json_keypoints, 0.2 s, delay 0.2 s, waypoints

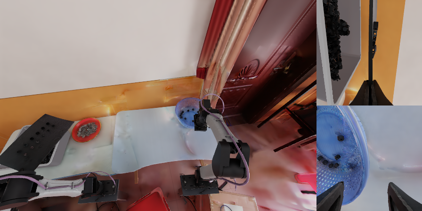R 311 -327 202, 28 -3 -96, -95 11 -28, 50. L 88 671 204, 96 26 -7, 6 3 100, 2. Camera -91 -40 944, 62 -4 -79, -6 -100 0
{"right": {"points": [277.0, -323.8, 317.0, 343.8, -331.2, 211.7, 277.5, -323.6, 192.0]}, "left": {"points": [-27.6, 639.6, 212.9, 88.7, 671.0, 215.6, 87.3, 670.4, 193.4]}}

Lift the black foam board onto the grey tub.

{"right": {"points": [275.7, -323.8, 317.6, 343.2, -330.9, 212.7, 276.7, -323.4, 192.6]}, "left": {"points": [-26.6, 686.6, 200.0, 89.4, 718.9, 202.5, 88.2, 718.5, 182.5]}}
